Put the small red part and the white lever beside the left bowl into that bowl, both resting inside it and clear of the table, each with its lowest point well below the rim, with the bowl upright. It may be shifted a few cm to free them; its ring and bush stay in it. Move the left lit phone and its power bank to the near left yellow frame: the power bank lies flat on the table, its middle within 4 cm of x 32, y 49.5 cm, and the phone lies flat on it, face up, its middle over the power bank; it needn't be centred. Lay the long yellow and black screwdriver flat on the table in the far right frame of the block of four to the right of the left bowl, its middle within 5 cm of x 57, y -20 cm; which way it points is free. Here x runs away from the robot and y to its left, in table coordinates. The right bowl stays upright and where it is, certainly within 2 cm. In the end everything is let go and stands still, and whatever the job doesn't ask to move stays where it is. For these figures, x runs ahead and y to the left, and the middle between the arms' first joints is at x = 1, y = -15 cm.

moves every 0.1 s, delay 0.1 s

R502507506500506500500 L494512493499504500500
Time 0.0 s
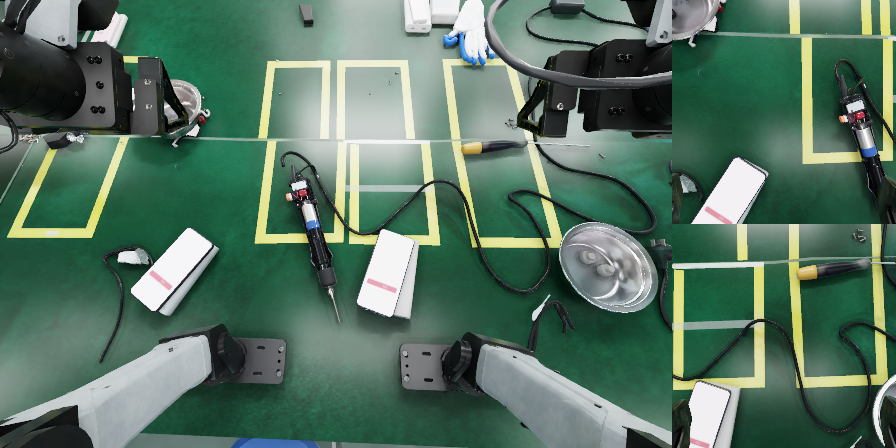C569 R563561305501588548600501496098 L444562309503589546600499495098

R505514513500511500500 L489524486498507501500
R504514511499511501500 L492519488500507501500
R505517510498513501492 L493516486502510501500
R506518514499515501492 L491518485503512500500
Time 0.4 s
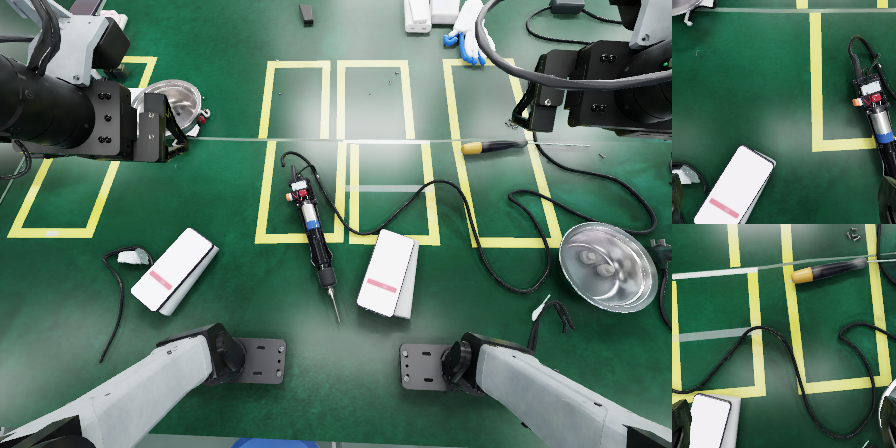C569 R564564308504588548599502489096 L440570306504591541600499493098

R507521516498517501500 L489525481502513500500
R508524516497519501495 L490527482502516500500
R509524517498520500495 L491528482502517500500
R509523516499520500500 L491526483503517501500
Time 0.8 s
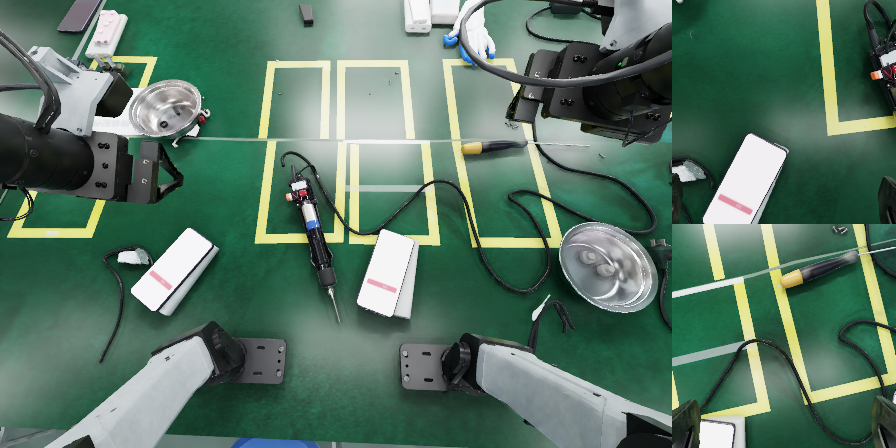C569 R566570314510588546597502475088 L435580299507592538599499485098

R509523516499521500495 L491527483503518501500
R509523516498521500495 L491527483503518501500
R509523516498521500500 L490527484503518501500
R510523516499521500495 L490527485504518501500
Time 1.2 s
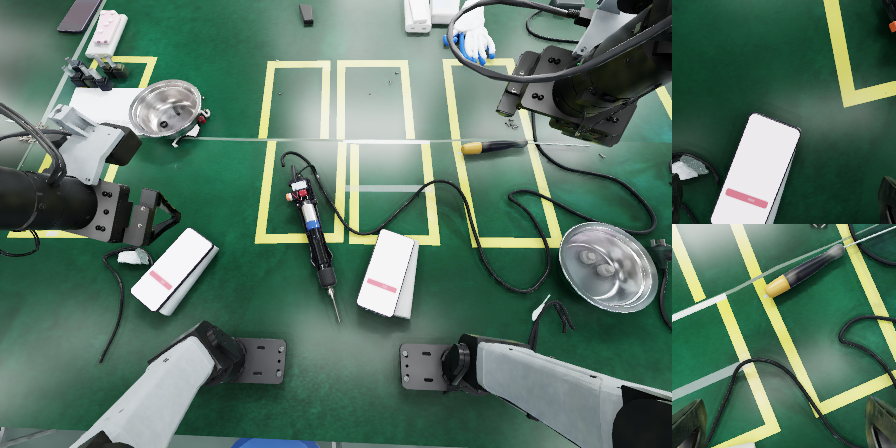C569 R568577320517589542590502457082 L430592292512593534596497473098

R510523516499521500495 L489528485504518501500
R509522516499520499500 L489528485503517501500
R509523516499520499494 L488530485503517501500
R509521517500520499494 L488532485502517501500
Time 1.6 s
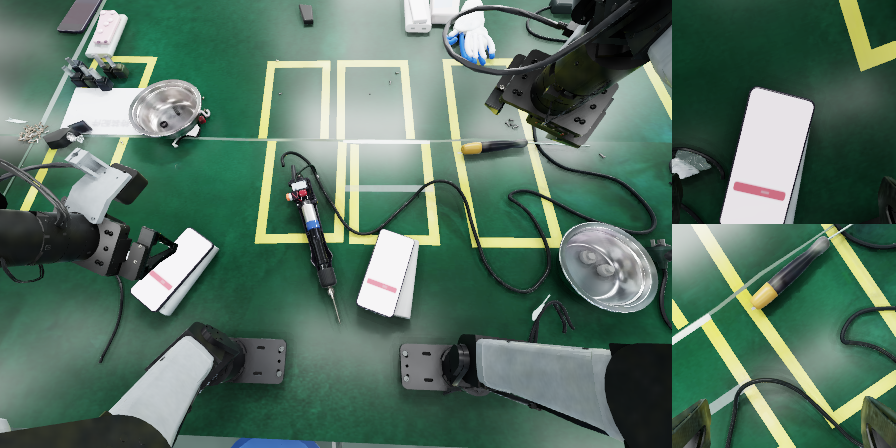C569 R570585325524590536581502441077 L424602285515594532592498461098

R509519517501520499500 L488531485502517501500
R510521522501523499495 L489529486502516501500
R511522526502525498495 L489527487502515501500
R512523530502527498493 L494517492502512500500
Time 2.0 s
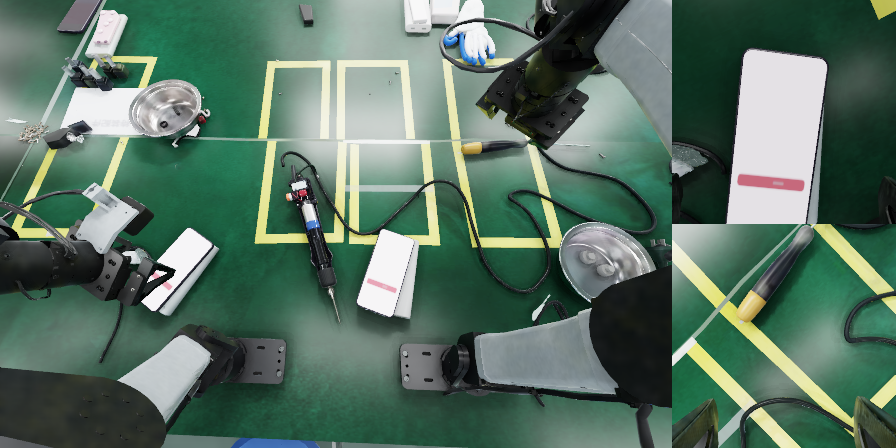C569 R573595331530592526566500425069 L419614279519594528586498449098

R512523530503529498495 L498508497502508500500
R513522530503529498493 L499502500503505501500
R512521527503528498495 L499501500503502501500
R509513520503521497500 L500500500
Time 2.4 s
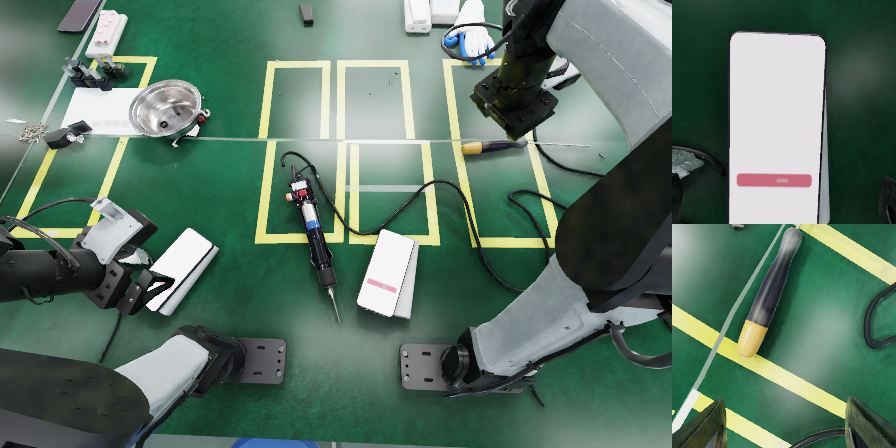C569 R576605340536592515544498410060 L419617278521594527582498443098

R508510517503519497495
R507508516503517497495 L500498502
R507509517503515497500 L500498502
R506510513502513497500 L500498502
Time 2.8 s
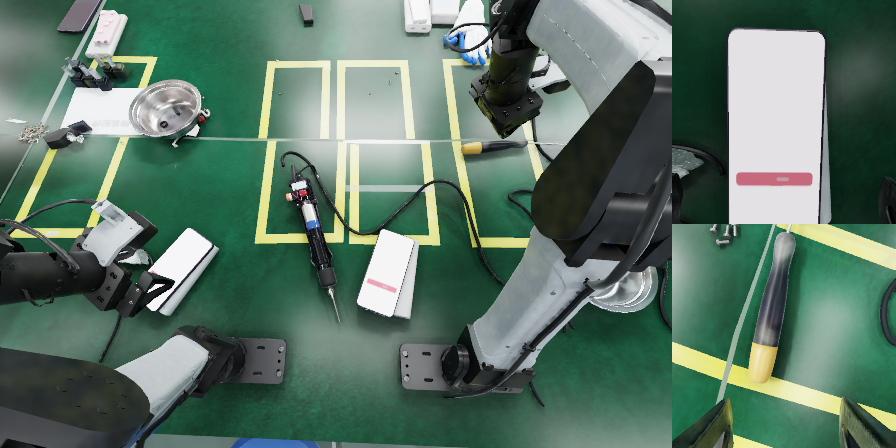C569 R577609345538592510530499405056 L419617277521594528582498443098

R505506510502510497500 L501499502
R505503509502509497500
R505502509502508497500
R505504509501507497500
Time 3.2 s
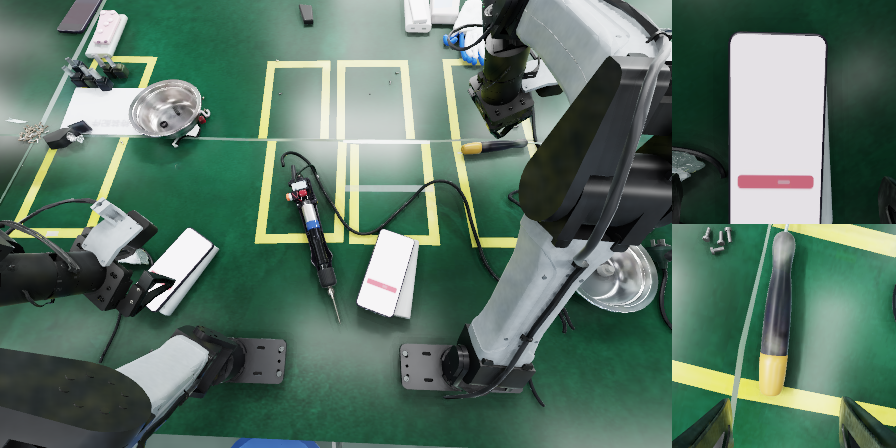C569 R578612347539592507521499402056 L419617278521593529582499443098

R505506508501507497500
R505506508501507497500
R505504507501506497500
R505501506501505497500
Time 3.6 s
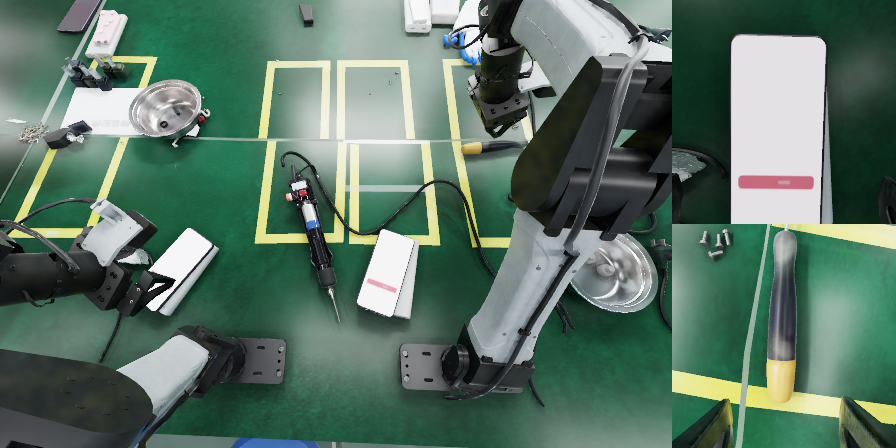C569 R579614349539592505515499401056 L419617278521593529582499443098

R505500504501503497500
R505499503501502497500
R505499502500502497500
R504499502500502497500
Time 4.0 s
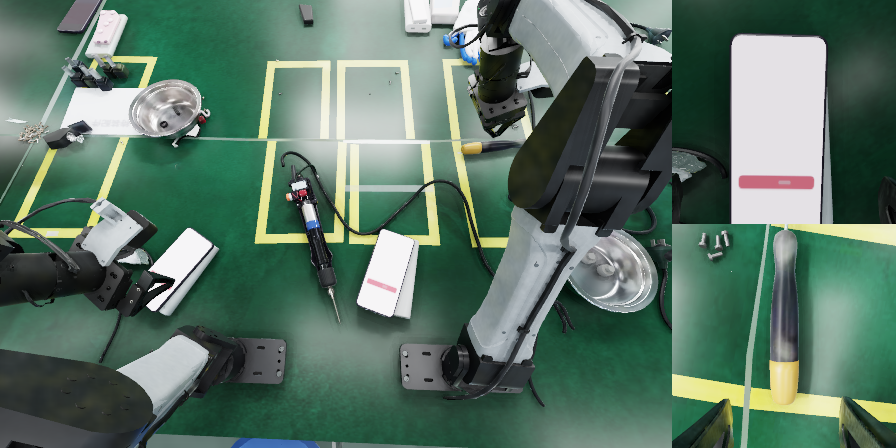C569 R579615350539592505513500401056 L419616278521593529582500443098

R504499503500502497500
R504500502
R502501501
hold
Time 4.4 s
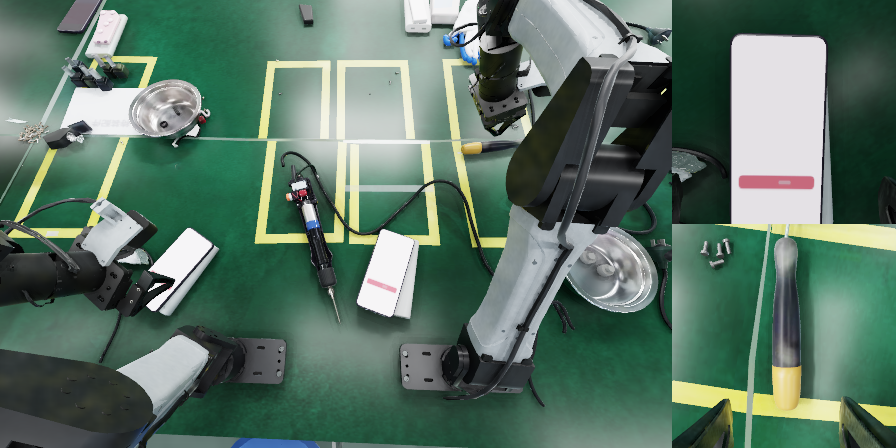C569 R580615350541591504511499401056 L419616278521593529582500443098

hold
hold
hold
hold
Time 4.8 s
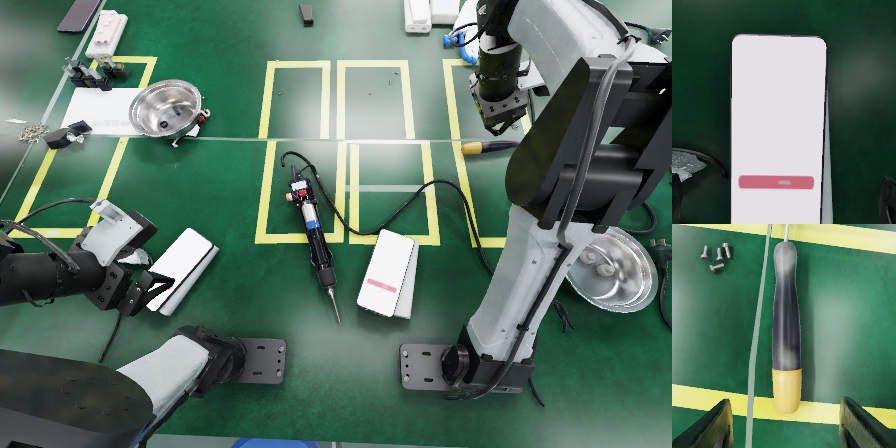C569 R580614351542591504511499401056 L419616278521593529582499443098

hold
R510510501 L501510501
R521520502 L502520503
R521522500 L504519502
R527531494496499501500 L506521502498501497500
R529534495496498501500 L505524504498501497500
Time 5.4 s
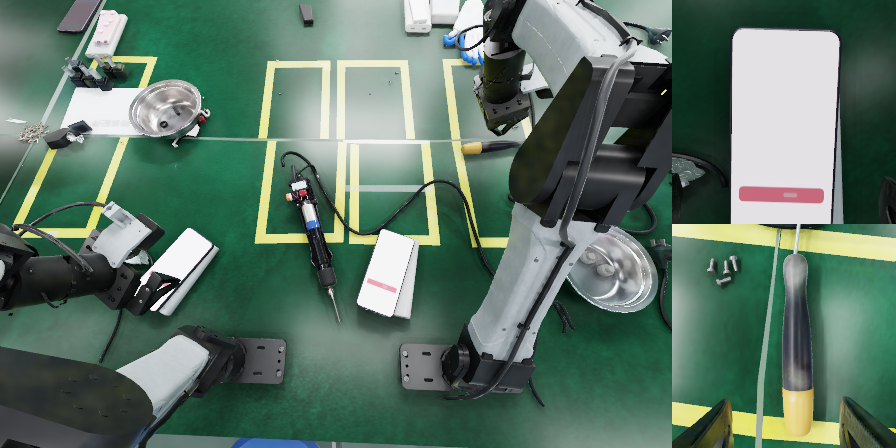C569 R586619353543590506509503400056 L418622279518593531583503444098

R530538495496498501500 L507529503497501497500
R521530493495498502500 L507522501497501496500
R516532492495497502500 L507520500497500497500
R512535495497497502500 L505522502498500498500
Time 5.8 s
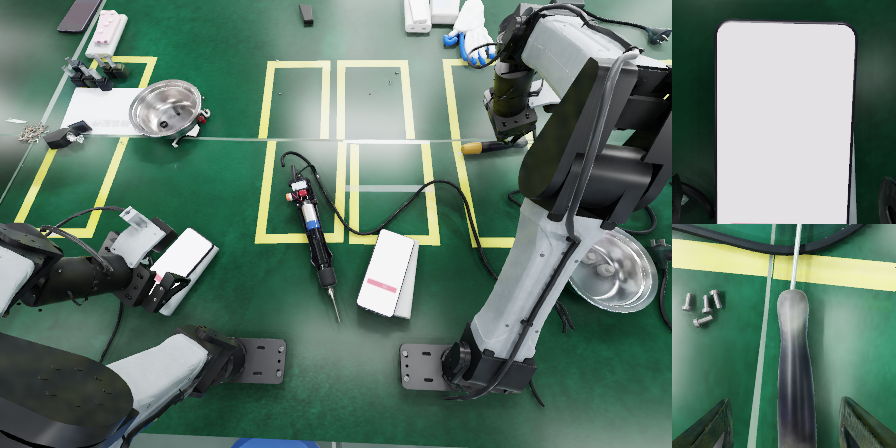C569 R593627353543590505509502400056 L419628280519593530582502443098

R508533494497497502500 L506521501498500497500
R504529491495498503500 L506517498497500496500
R501519492496498503500 L505512498498501497500
R500513495498498502500 L504509499
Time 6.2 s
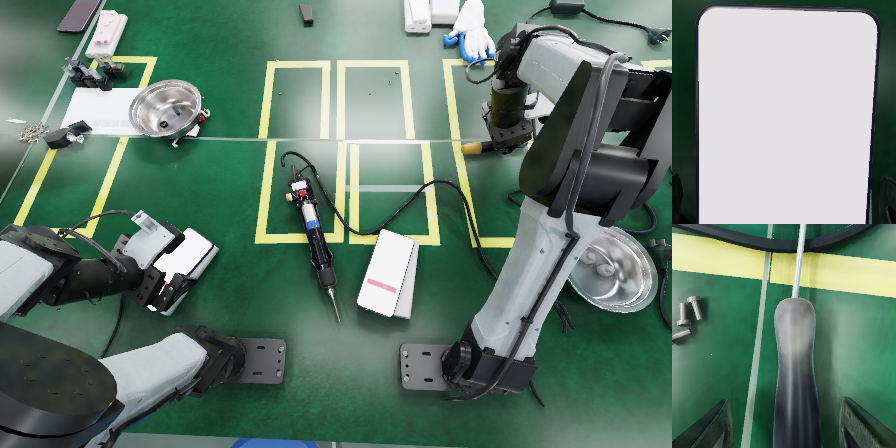C569 R596634353543590505510500401056 L419634281519593530583501444098

R500510495498499502500 L503507499
R500510493498499502500 L503506499
R500509494498499502500 L503505499
R500509494498499502500 L503505499
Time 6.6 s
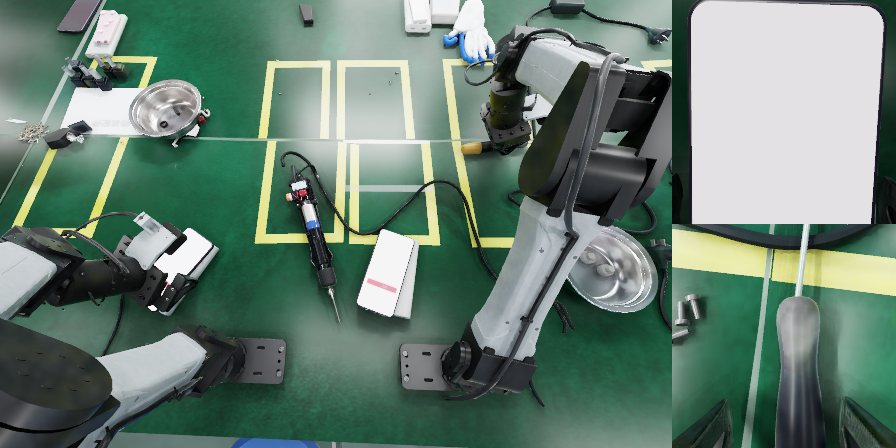C569 R596635353543590505510501401056 L420635281519593530583501444098

R500508494498499502500 L503505499
R500508494498499502500 L503504499
R500506495498499502460 L503503499499501499460
R501503497499499502460 L502501500499501499460
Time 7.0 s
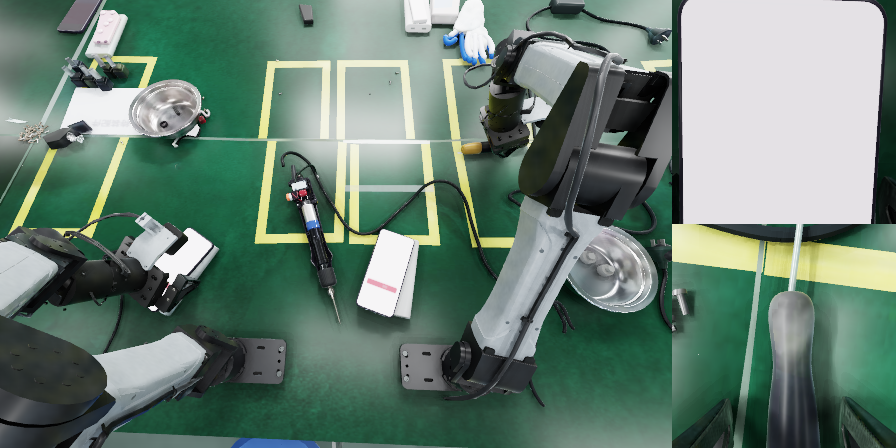C569 R596637352543590504511499401045 L420636280521593529583499444088

R500502499500499501466 L499500502500501501460
R500501499500500501473 L497500503500501501460
R500501499500500501472 L498500502500501501460
R500501499500500501472 L497500502500501501460
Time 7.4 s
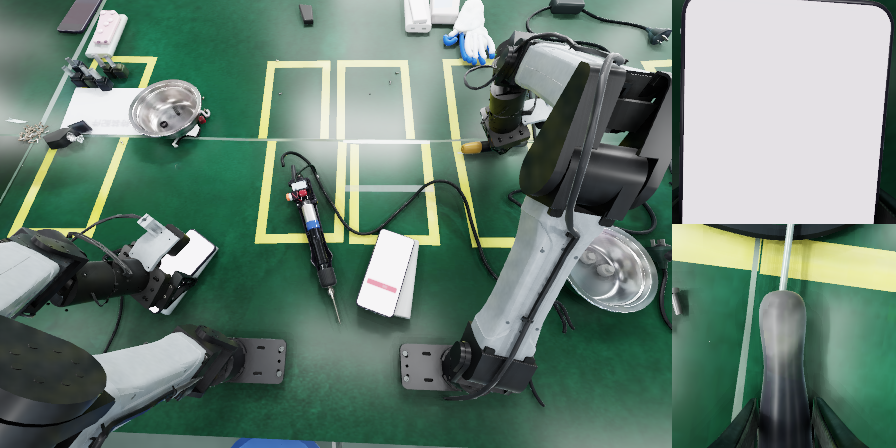C569 R596637352542591504511499401028 L421636280522593529583498444073

R500484499 L497488503
R500467499 L497477503
R500453502 L495468504
R503441510505500499490 L489460509504500505490
R503449515508500497490 L483465514507500508490
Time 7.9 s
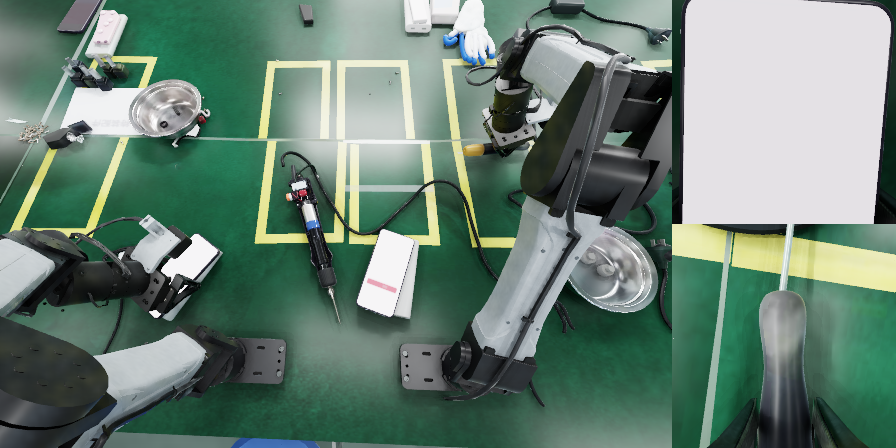C569 R595633348539592497511492401028 L424633277527593523582490443073

R503461513508500497490 L484473514507500508490
R502471508507500497490 L488481511506500505490
R502472507506500497490 L490483510505500505490
R502472506506500497490 L490483510505500505490
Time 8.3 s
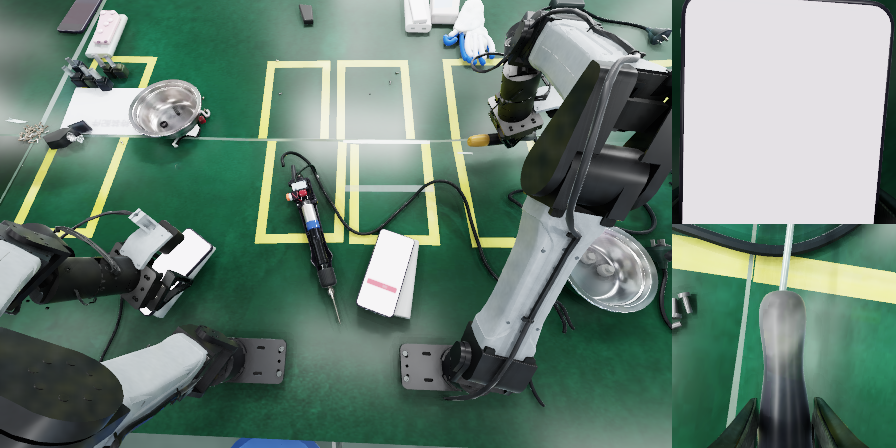C569 R595629350539592499512494401028 L422630278524594525582493443073

R502472506506501497490 L490483510505500505490
R502473507506501497490 L491485510505500504490
R502478506505501498490 L494491507504500503490
R501487504503500498490 L499496504
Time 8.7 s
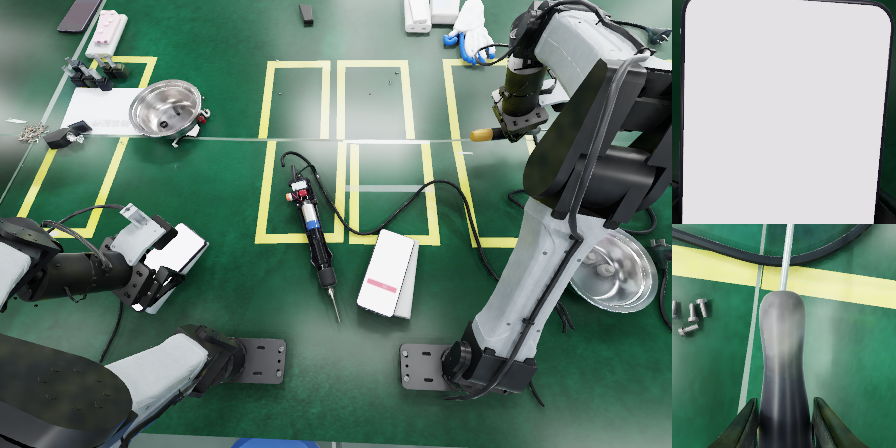C569 R596624351540592503512498401028 L420626280520594527582499443073

R500497501 L501498502
R500503499 L501499502
R500503498 L501499502
R500503499
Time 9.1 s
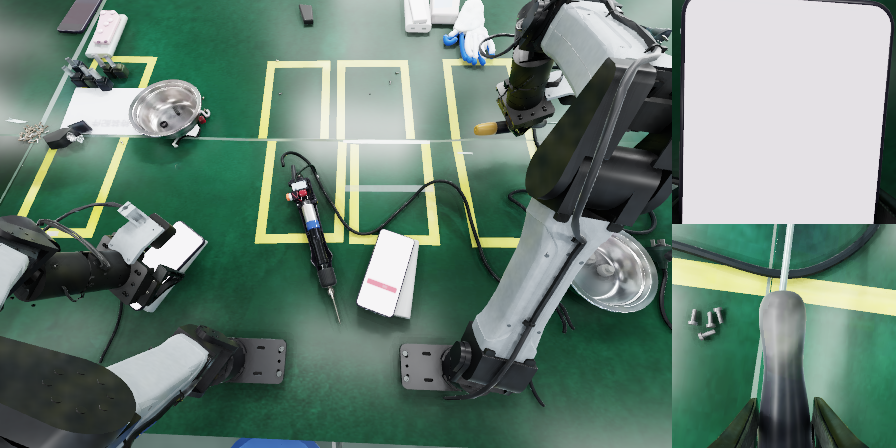C569 R596621352541591505512500401028 L420626280520594528582500443073

R500504499
R499504499
R499504499
R500504499
R500504499
R500503499
R500503499
R500503499
R499503499
R499503499
R500503499
R500503499
R500503500
R500502500
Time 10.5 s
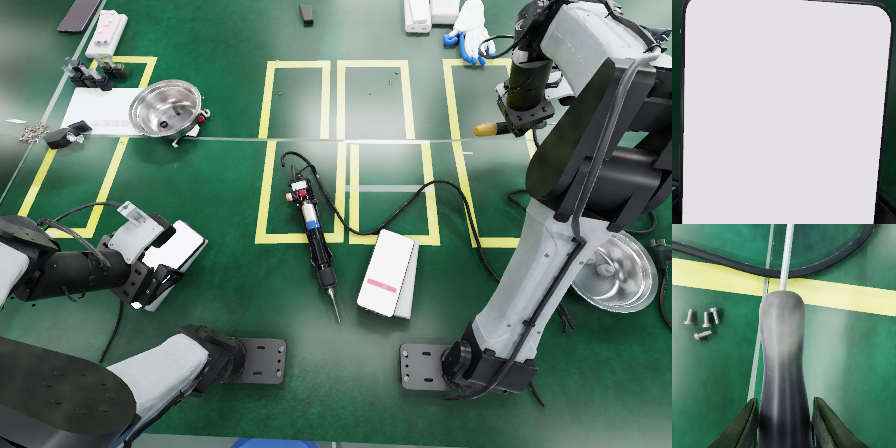C569 R596622352542591504512499401028 L420625281520594529582500443073

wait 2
R490502502500495500490 L491500505500498500490
R481501503500490500490 L482500511500496500490
R469499503499483500490 L471499518499493499490
R461490507501478500490 L464502521499491498490
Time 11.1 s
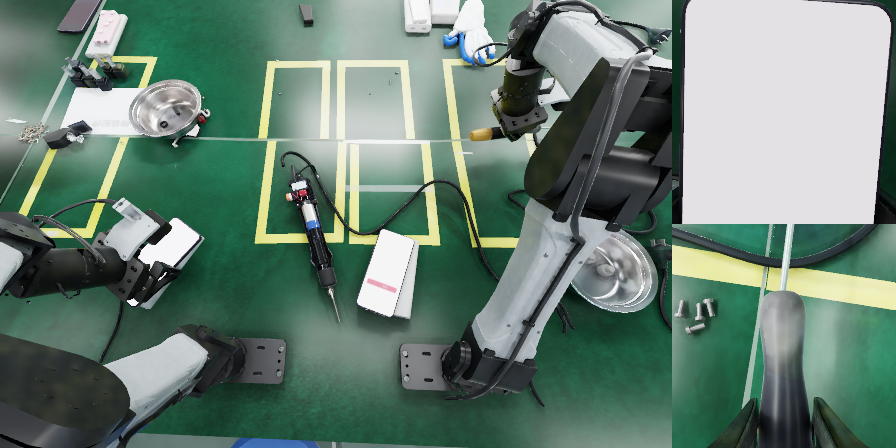C569 R594626351541591504515497401028 L417625283519594530583501444073

R469482508502481500490 L472503516499492498490
R469480508503481501490 L472503515499492498490
R468483507502480501490 L470503516499491498490
R472487504501482502490 L473504515499492498490
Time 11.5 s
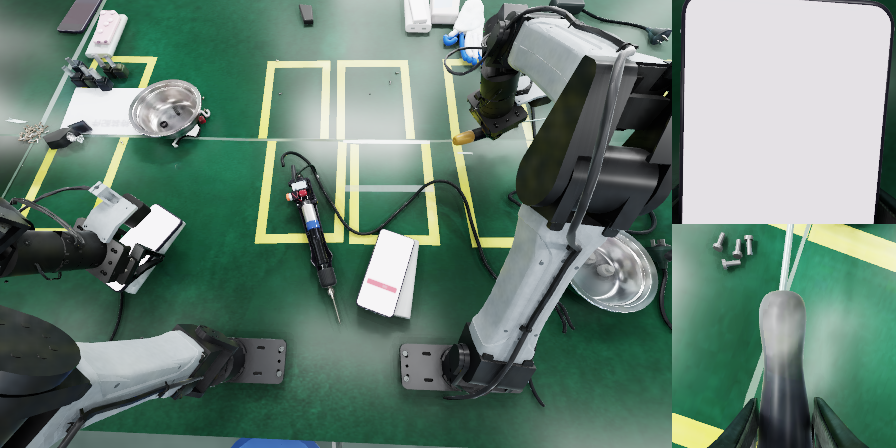C569 R583625353541591512535497406028 L406624290517593531587500451073

R467487506501480502490 L470504516499491499490
R465487507502478502490 L467504517499490498490
R470486506502481502490 L471504514499491499490
R466486506502480502490 L469504515499491499490
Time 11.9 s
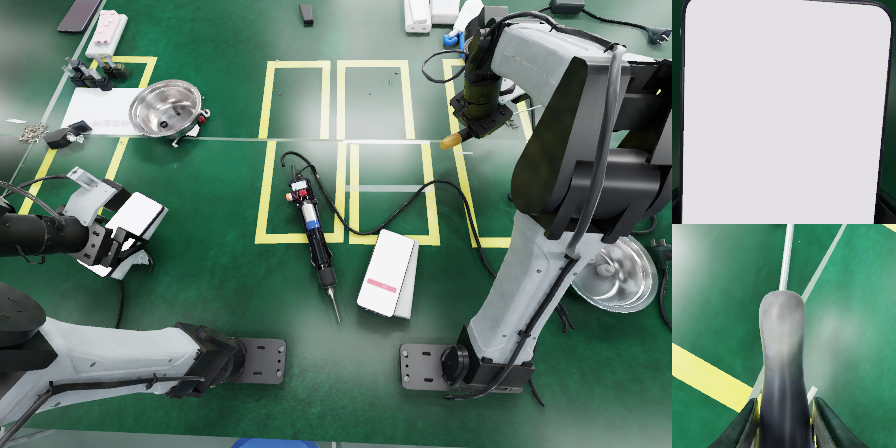C569 R575626354538591518549497413028 L398624296515593532590500456073

R464487507502479502490 L466504516498490499490
R469487506501481502490 L470505513498492499490
R466487506501480502490 L469506513498491498490
R464487507502478502490 L467506514498490498490
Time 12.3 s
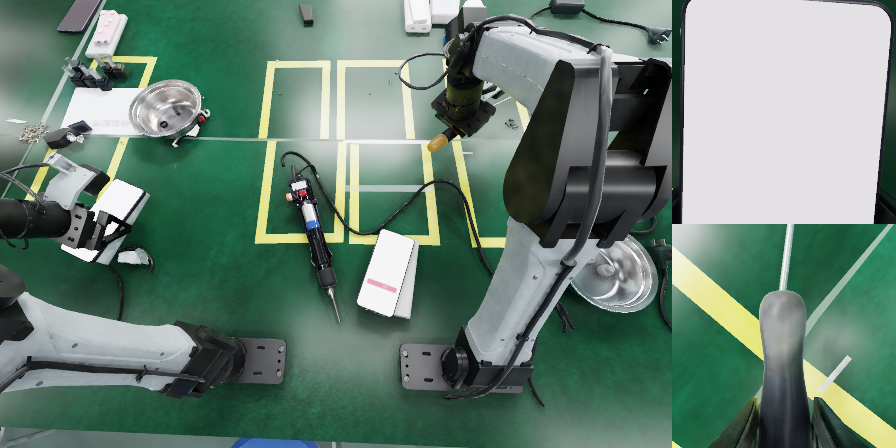C569 R566625356533591524564497423028 L389623302513593534593501463073

R469487506502481502490 L469506512498491499490
R465486505502480502490 L468505511498490499490
R463486506502478502490 L465505513497490499490
R468486505502481502490 L468506511498491500490
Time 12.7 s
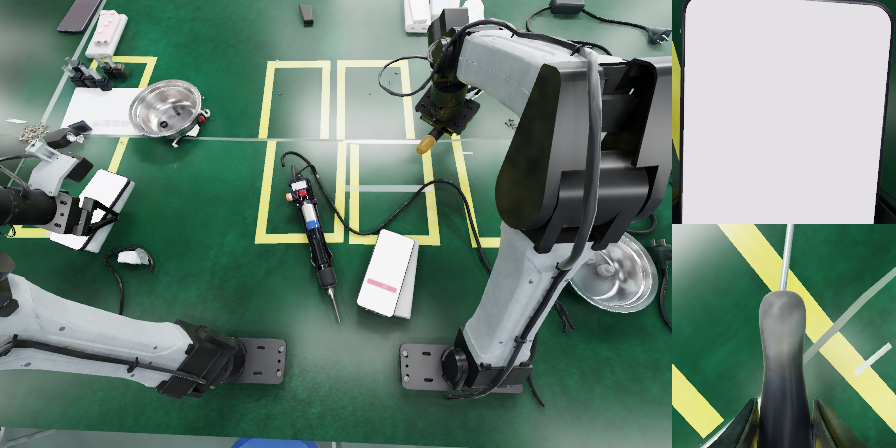C569 R558625357529591529576497435028 L380623308511593535595500470073

R465486506502480502490 L466507511497490500490
R463487506502478502490 L464507511497490499490
R468487505502481502490 L466507510497491500490
R464487504502479503490 L465507510497490500490
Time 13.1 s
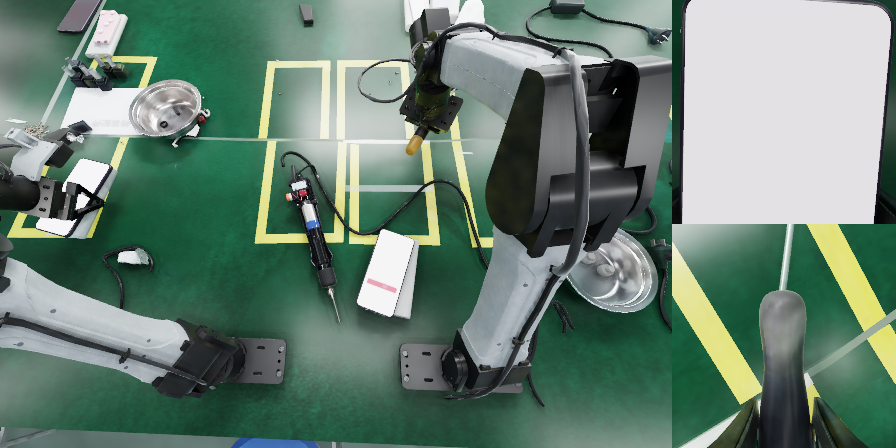C569 R547625359522591534588496452028 L369623316509593537598499478073

R462487505502478503490 L463506511497489500490
R467486505502481503490 L466507509497491501490
R463488505502479503490 L465509510497490501490
R459488508503477503490 L463512511497490500490
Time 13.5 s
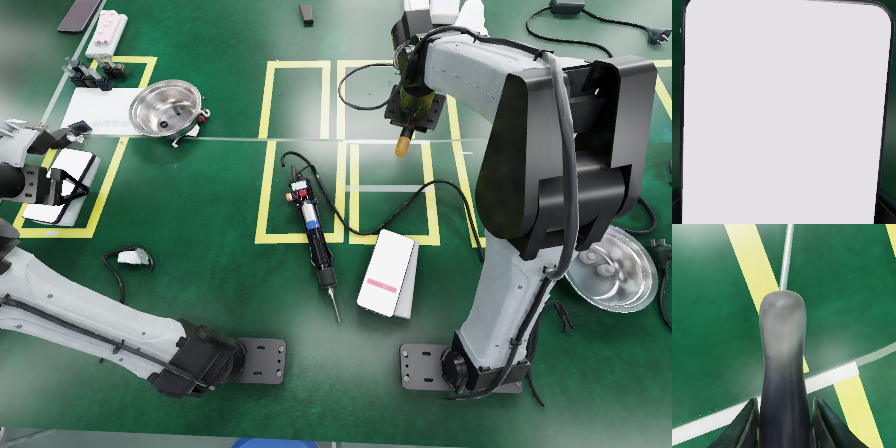C569 R540626360516592536594497465028 L362623321507593537599499485073

R465489507503480503490 L467512508497491501490
R464498507502481503490 L472518505497493501490
R466505508502483503490 L477521502496494501490
R467511507501484503490 L476522502497494501490
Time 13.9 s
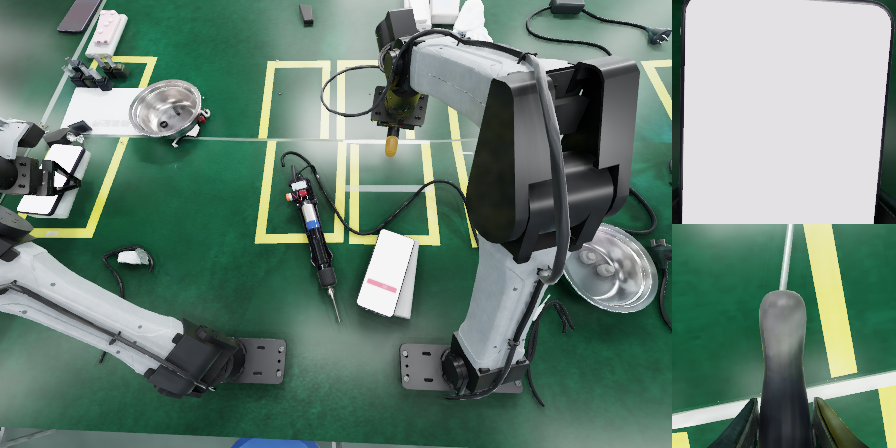C569 R531625361509591540598498482028 L354625326505593537600498491073

R474514503498487502490 L482519499497495501490
R480519500497490502490 L486517496497496501490
R484519501498493502490 L487515495497497502490
R485518502499494502490 L486514496498498502490
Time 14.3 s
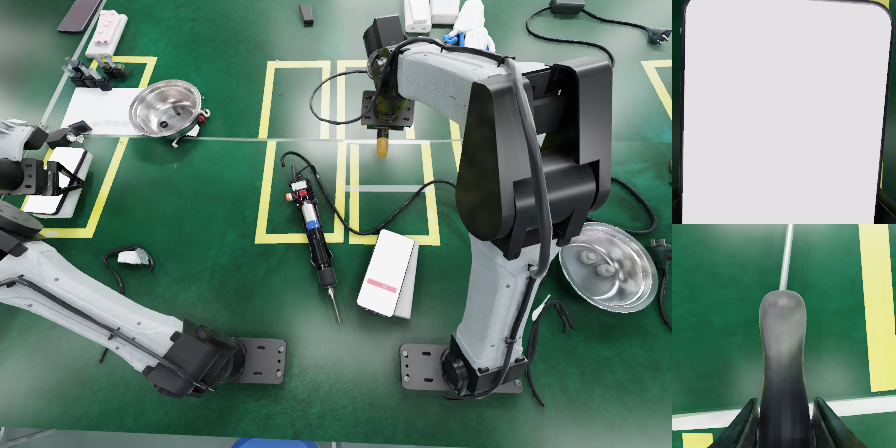C569 R525628363505590543600499491028 L351630328505593536600496494073

R486520498498495502490 L486514496498498502490
R487520496497495501490 L487514496498498503490
R489518495496496501490 L488512495498498503490
R490516497497496502490 L489513495498498502490
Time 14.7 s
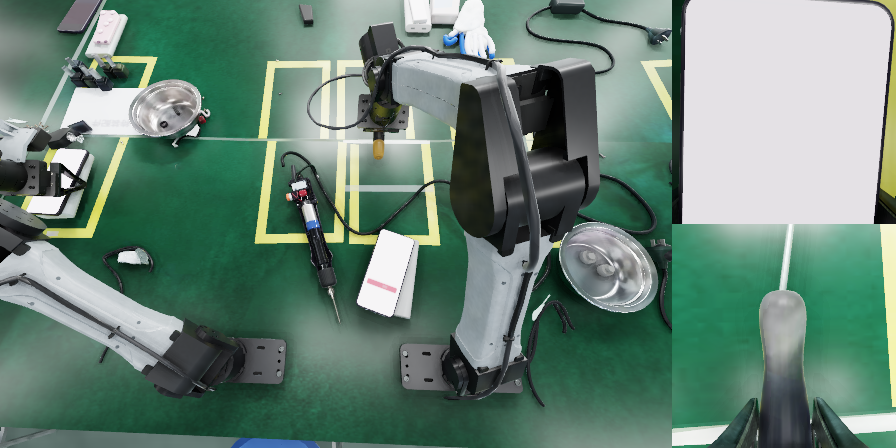C569 R524631363504590543600499492028 L350632328505593536600497494073

R492516498498496502490 L491516493497498501490
R492515497498496502490 L491516493497498501490
R493515496497496501490 L491516493497498501490
R493514496496496501490 L491514493497498502490
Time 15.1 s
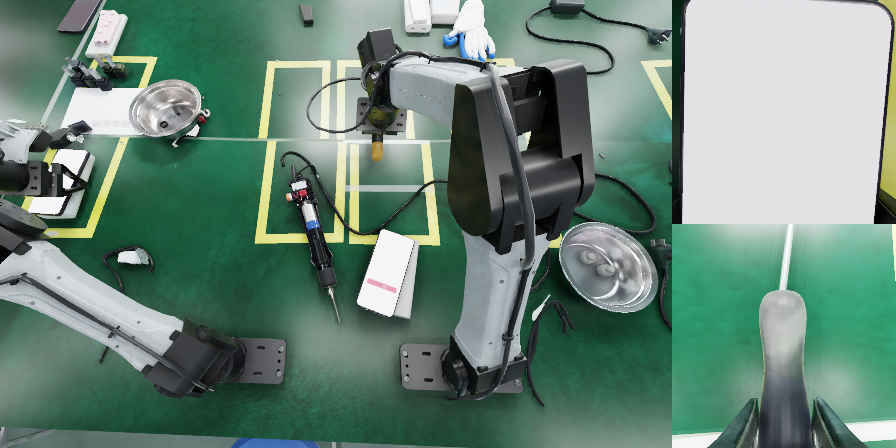C569 R523633364504590543600499493028 L350633329505593536600497494073

R492513497497497502490 L491513493497498502490
R492511497497497502490 L492513492497498502490
R492509497498497502490 L494513492497498501490
R492509498498497502490 L494513491497498501490
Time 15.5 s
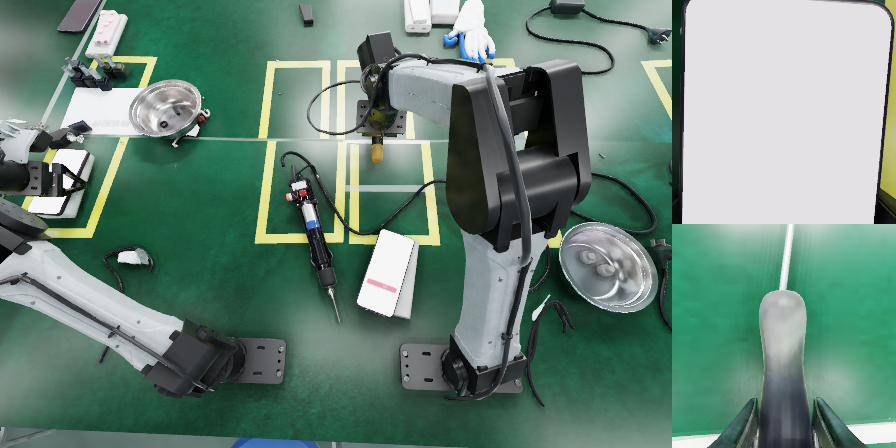C569 R523634363504590543600499493028 L348633329503593537600499494073

R492509497498497502528 L496514490496498500526
R493509497498497502528 L496514490496498500526
R493508497498497502523 L497513490496498499521
R495508497497497501500 L498513489496498499500
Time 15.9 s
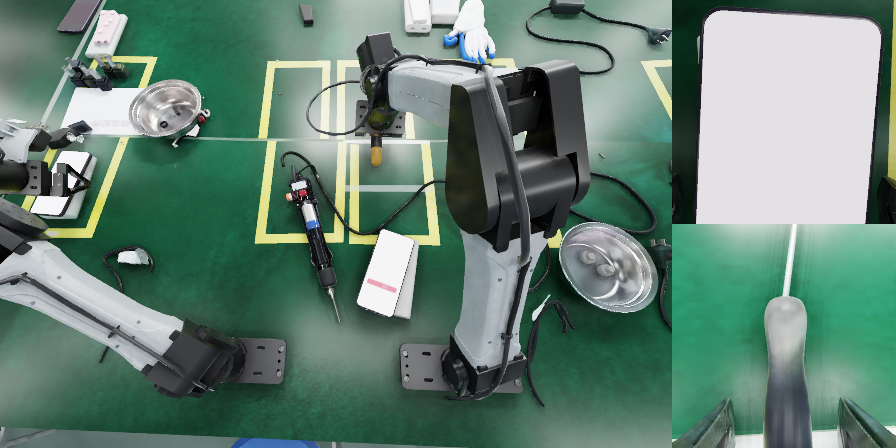C569 R522635364503590543600500494055 L348633330502593538600500494097

R497506497498498500500 L499513490496498499500
R498502499 L500513491496499498500
L501509495497500499500
L501508497
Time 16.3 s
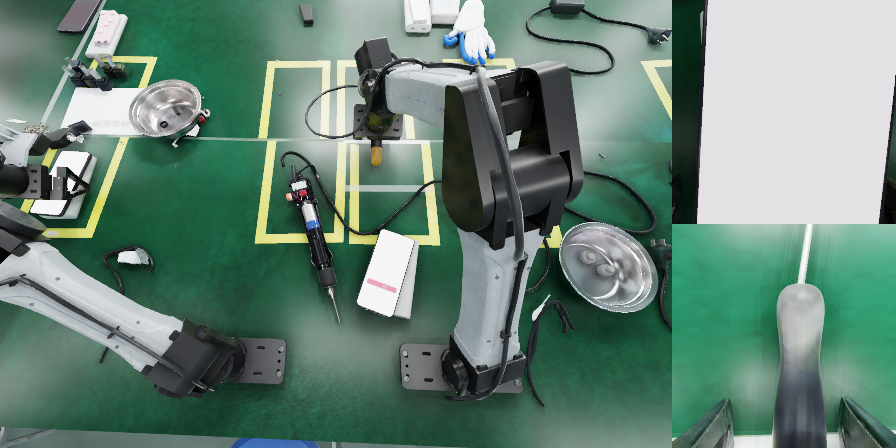C569 R521637363502591541600500496055 L347635327501593536600500496097

R501498500 L502507498
R501498500 L502507499
R501498501 L502507499
R501498501 L502506499
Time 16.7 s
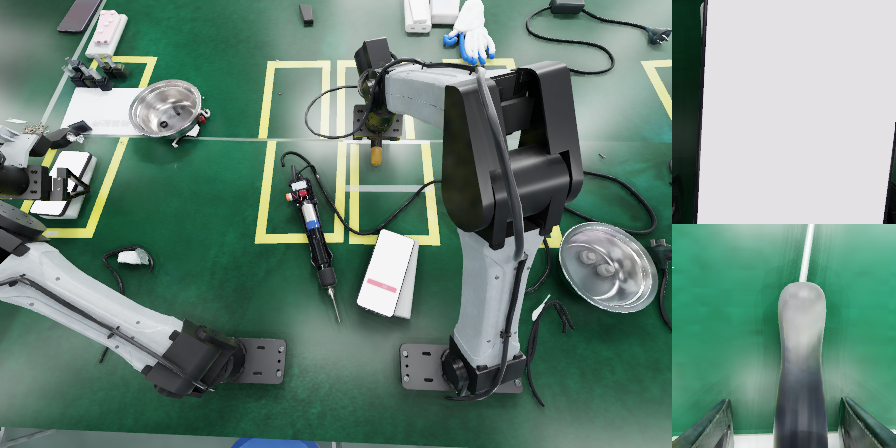C569 R521637363502591541600500496055 L347636327502594535600500496097

R501498501 L502503500
R501498501
R501498501
R500498501
R501498501
R501498501
R501498501
R500498501
R501498501
R501498501
R500498501
hold
R500498501
R501498501
R501498501
hold
R500498501
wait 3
R500484501503500501500 L500482501502500502500
R500469501505500501500 L500466501503500504500
R501451500507500502500 L502447502505500506500
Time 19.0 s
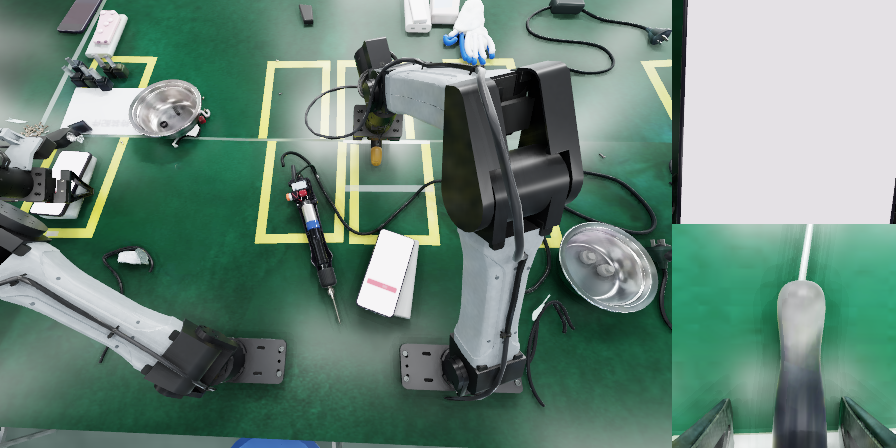C569 R521636362502591541600500496055 L348637327503594534600499496097

R501437499510500503500 L502427505508500509500
R502440493510500503500 L513432511508500509500
R505451484507500502500 L526447515507501507500
R508466475 L538468520505502504500
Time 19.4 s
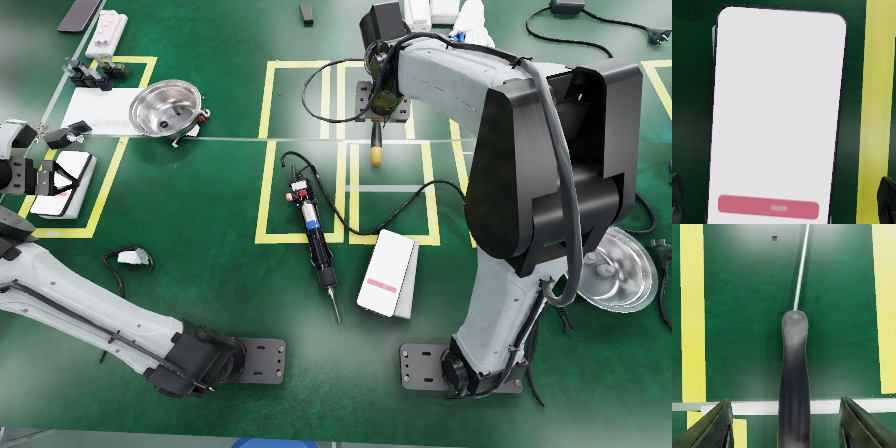C569 R521618362499587550600503496055 L350624326499593537600503495097

R510478469 L543482522503502501500
R510481467 L542486520
R511480465 L539483519503499501500
R508485474 L526479514503498503500
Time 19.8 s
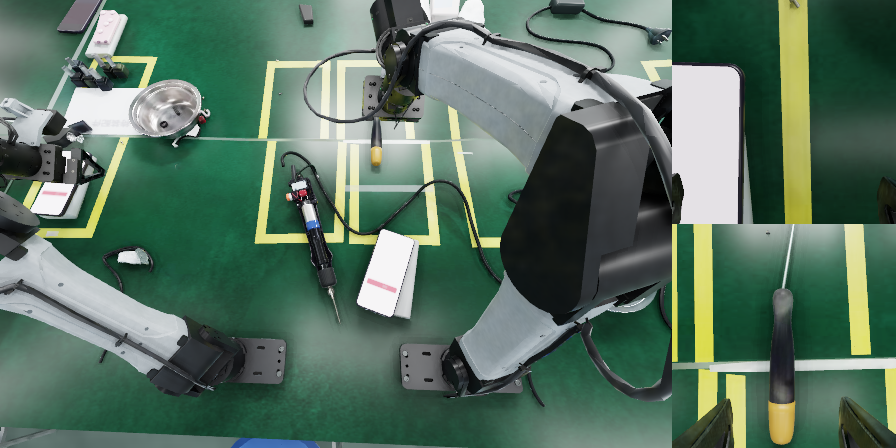C569 R524609353499587550600503496055 L365624332502593538600502491097

R506488479 L525479514503498503491
R506493479 L528481515503498503491
R507494476 L535483516503499502495
R506494482 L527482515503499503500
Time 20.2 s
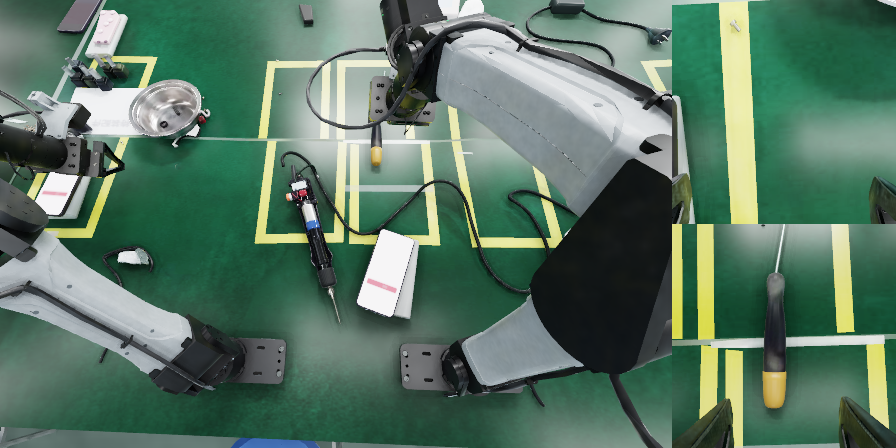C569 R526604346499586550600503496055 L376624336503593537599501489089

R504496489 L527482515503498503490
R502502493 L528483515503498503490
R502506494 L535484517503498502495
R502506494 L526483515503498502500
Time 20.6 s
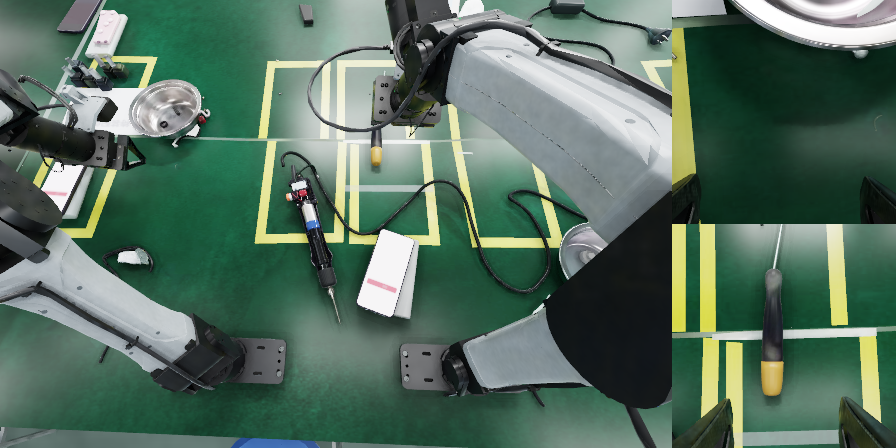C569 R526601344499586552600504496055 L387624339505593537599500487080

R502506494 L526483514503498502490
R501503495 L528483515504498503490
R501500498 L535484517504499502495
R500499499 L528483515504499502500
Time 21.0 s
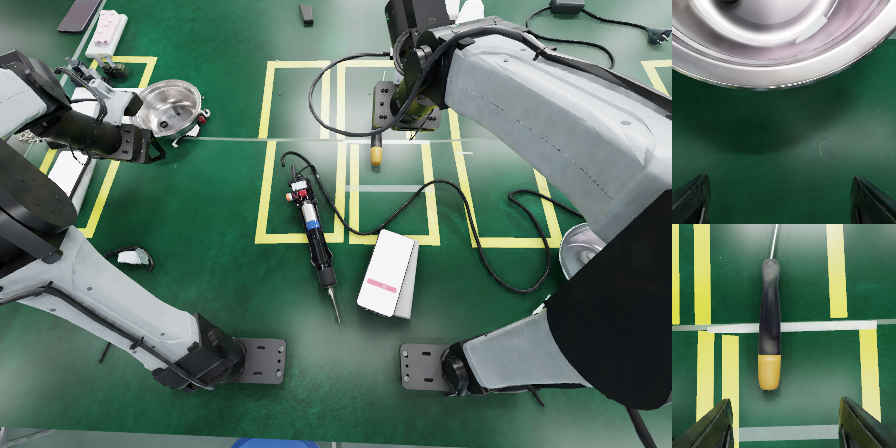C569 R527603343499587550600503496055 L400625344507593536599499485071

L526484515504498502490
L525484514503497502490
L527484515503498502495
L525484515504498502500
